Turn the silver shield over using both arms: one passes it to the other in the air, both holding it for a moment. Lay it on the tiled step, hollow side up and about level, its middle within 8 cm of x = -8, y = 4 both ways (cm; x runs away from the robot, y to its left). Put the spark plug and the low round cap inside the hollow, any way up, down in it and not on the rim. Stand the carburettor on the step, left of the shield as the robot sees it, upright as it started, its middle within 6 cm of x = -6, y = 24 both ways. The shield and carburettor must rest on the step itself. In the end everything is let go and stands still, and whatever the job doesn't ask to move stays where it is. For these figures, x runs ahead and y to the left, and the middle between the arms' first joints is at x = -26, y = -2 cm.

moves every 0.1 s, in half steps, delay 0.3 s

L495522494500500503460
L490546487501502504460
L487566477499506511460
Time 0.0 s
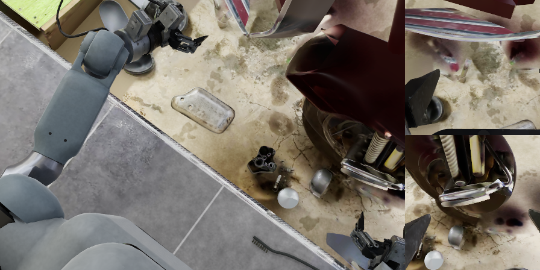C579 R607777254527560575594500466102e540709123 L497775379565556551562499422097e410732257

L483574472495506517460
L484568477498508520460
L484568477499510521460
L486568476499510521467
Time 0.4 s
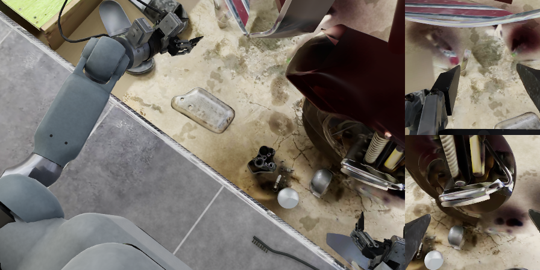C579 R607777254527560575594500466102e540709123 L495785375563561549560502420049e409732257

L485568474497508522480
L486566476496510521495
L486564478498510520500
L484562482499510521500
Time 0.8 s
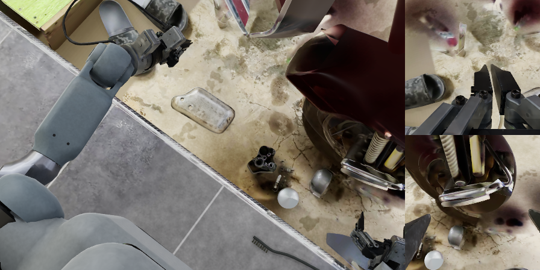C579 R607777254527560575594500466102e540709123 L492799371556570545554510417000e407731259

L487564477499510521500
L487562480499508521500
L486566478499508521500
L485564481499510521500
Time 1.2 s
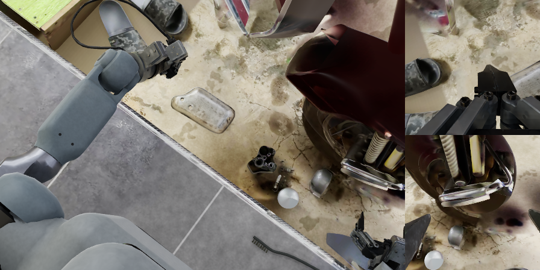C579 R607777254527560575594500466102e540709123 L488813366547579540545518413000e406730262

L485564481499510521500
L485564484499508521500
L485566481498508520500
L490566480498510520500
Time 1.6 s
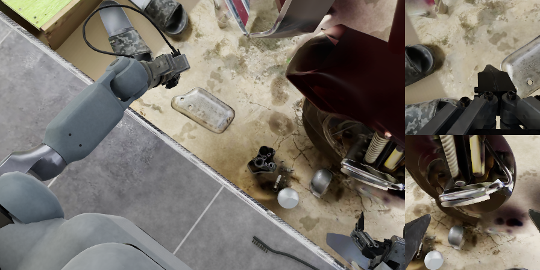C579 R607777254527560575594500466102e540709123 L486824362538585537537523410000e408730264

L490566480497510522500
L491566482497508522500
L492566483498508520500e544510511
L496542488499506511500e532508502
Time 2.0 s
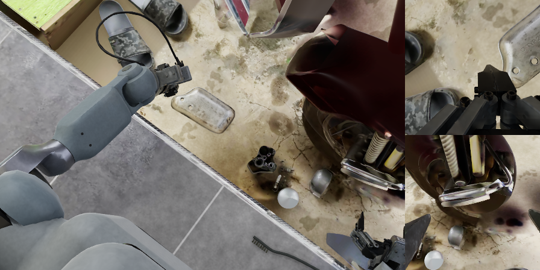C579 R607777254527560575594500466102e540709123 L483837359527590534528527408000e412731268

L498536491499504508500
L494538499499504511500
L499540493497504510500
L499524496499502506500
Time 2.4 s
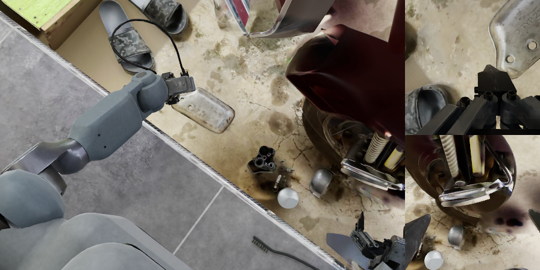C579 R607777254527560575594500466102e540709123 L481847357519593533521529407000e418732270

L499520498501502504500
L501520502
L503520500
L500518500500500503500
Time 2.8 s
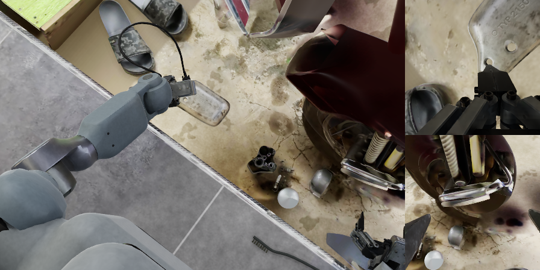C579 R607777254527560575594500466102e540709123 L480853356515594532517529406000e423733272

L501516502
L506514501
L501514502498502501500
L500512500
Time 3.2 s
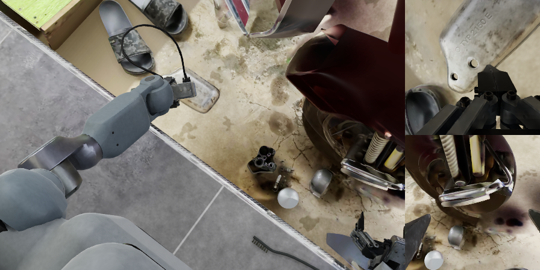C579 R607777254527560575594500466102e540709123 L480856356514594532517529406000e425733273

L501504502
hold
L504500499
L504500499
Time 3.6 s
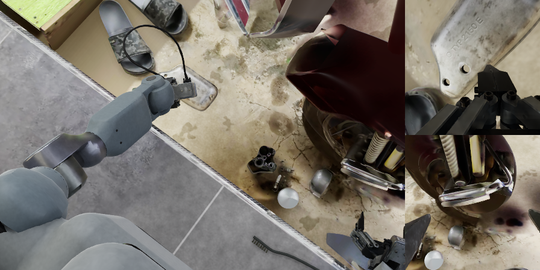C579 R607777254527560575594500466102e540709123 L480859356513594531516529406000e427733274

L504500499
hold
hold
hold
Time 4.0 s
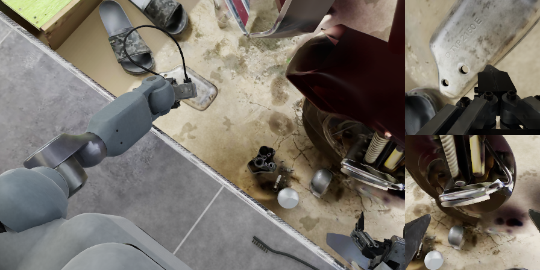C579 R607777254527560575594500466102e540709123 L480859356513594531516529406000e428733274

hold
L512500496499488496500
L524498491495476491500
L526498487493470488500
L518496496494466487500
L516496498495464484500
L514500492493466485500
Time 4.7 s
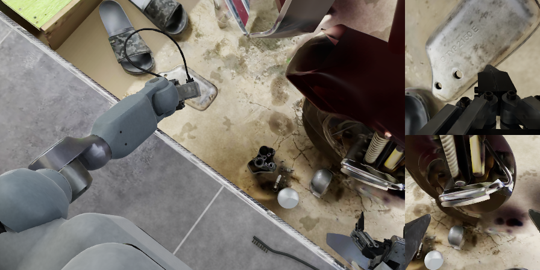C579 R607777254527560575594500466102e540709123 L484859354514594530530525408000e431734272

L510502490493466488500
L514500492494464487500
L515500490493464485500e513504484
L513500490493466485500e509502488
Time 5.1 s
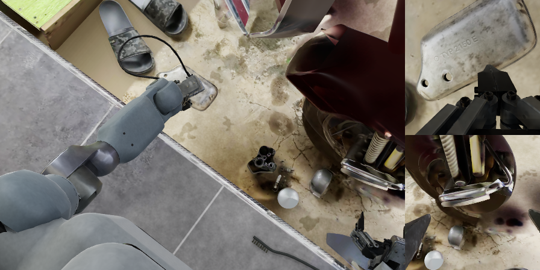C579 R607777254527560575594500466102e540709123 L488858353516594530554518417000e436735268

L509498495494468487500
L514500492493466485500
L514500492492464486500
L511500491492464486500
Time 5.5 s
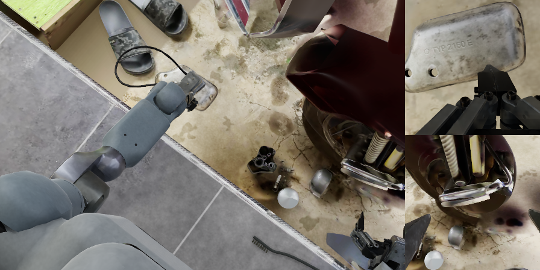C579 R607777254527560575594500466102e540709123 L491858352518593531574508433000e440736264

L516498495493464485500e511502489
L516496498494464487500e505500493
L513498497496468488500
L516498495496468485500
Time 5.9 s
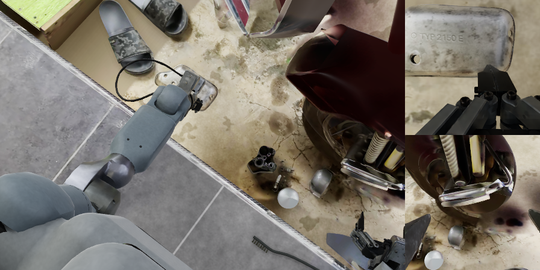C579 R607777254527560575594500466102e540709123 L495858349520593530589495455000e445736260

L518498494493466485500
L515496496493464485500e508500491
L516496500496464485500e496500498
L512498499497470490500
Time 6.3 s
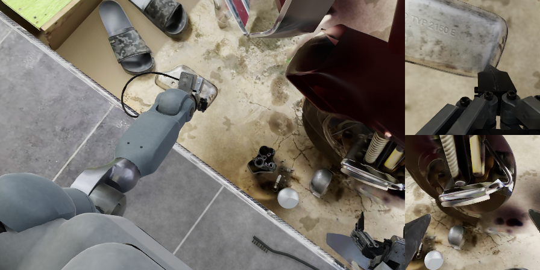C579 R607777254527560575594500466102e540709123 L498858347522592531596485477000e448736258

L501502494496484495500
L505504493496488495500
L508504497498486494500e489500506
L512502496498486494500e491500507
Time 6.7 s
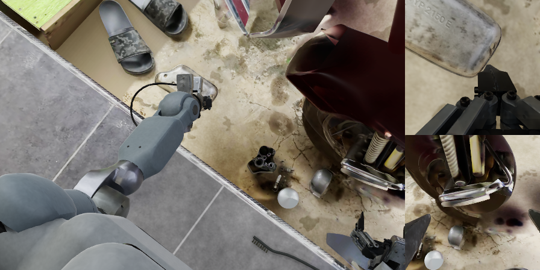C579 R607777254527560575594500466102e540709123 L502857347523592533597477497000e449736258

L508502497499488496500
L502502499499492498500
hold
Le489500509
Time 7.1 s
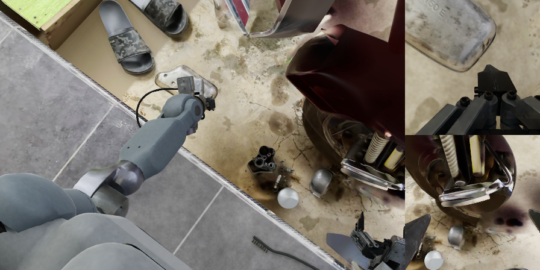C579 R607777254527560575594500466102e540709123 L504858346523591534596473507000e449736258

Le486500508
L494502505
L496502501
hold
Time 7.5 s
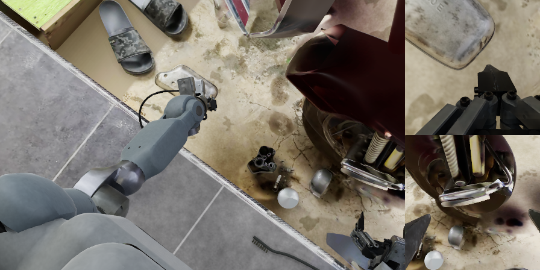C579 R607777254527560575594500466102e540709123 L505858346523591534596472509000e449736258

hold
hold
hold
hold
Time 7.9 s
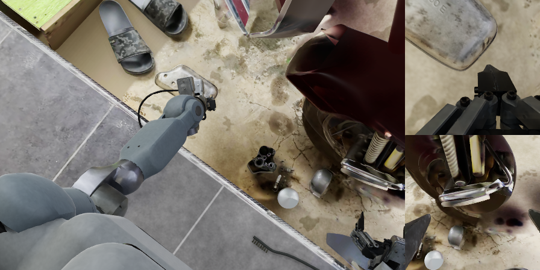C579 R607777254527560575594500466102e540709123 L505858346523591534596473509000e448736259

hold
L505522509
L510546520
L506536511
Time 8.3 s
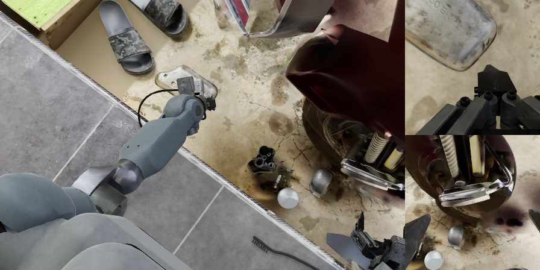C579 R607777254527560575594500466102e540709123 L505858346523591534596473509000e449736261

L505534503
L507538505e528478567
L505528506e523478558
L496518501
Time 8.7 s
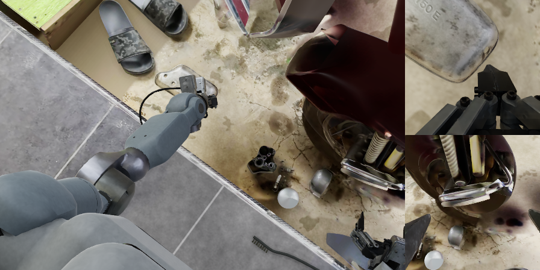C579 R607777254527560575594500466102e540709123 L506865349523591535596472509000e453734269

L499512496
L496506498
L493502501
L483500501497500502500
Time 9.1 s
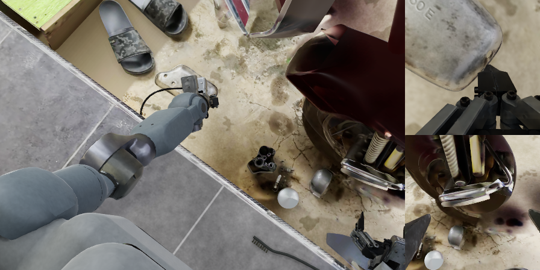C579 R607777254527560575594500466102e540709123 L507869350523591534596473509000e456731276

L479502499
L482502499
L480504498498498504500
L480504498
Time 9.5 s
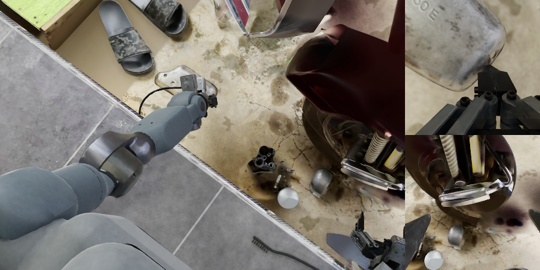C579 R607777254527560575594500466102e540709123 L505868351522592533596473509000e456731277

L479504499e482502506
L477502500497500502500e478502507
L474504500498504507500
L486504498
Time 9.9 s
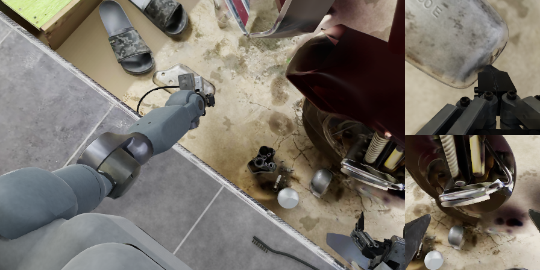C579 R607777254527560575594500466102e540709123 L503868351521592532596474512000e454731277

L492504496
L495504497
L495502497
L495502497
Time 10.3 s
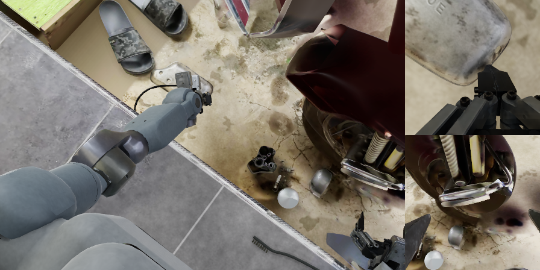C579 R607777254527560575594500466102e540709123 L501868351520593531597476510000e452731277

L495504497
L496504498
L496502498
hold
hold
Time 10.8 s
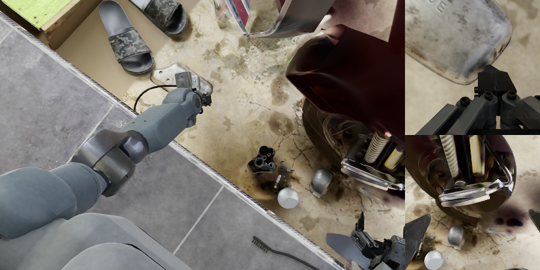C579 R607777254527560575594500466102e540709123 L500869351519593531597477510000e452731277

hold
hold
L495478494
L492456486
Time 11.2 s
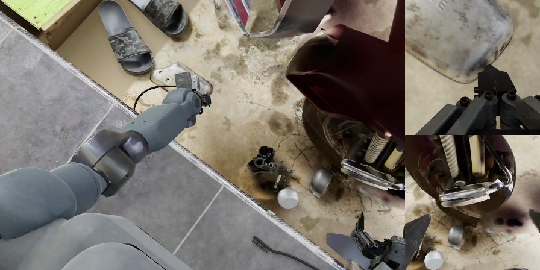C579 R607777254527560575594500466102e540709123 L500869351519593531597477510000e451732276

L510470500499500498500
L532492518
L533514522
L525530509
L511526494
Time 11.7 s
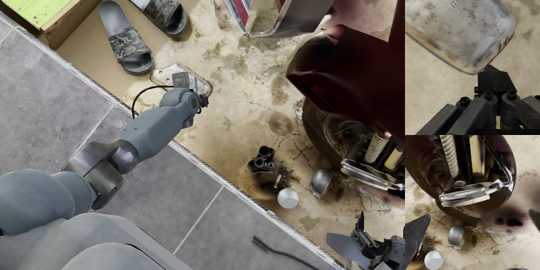C579 R607777254527560575594500466102e540709123 L499865351518594530597478511000e448733273

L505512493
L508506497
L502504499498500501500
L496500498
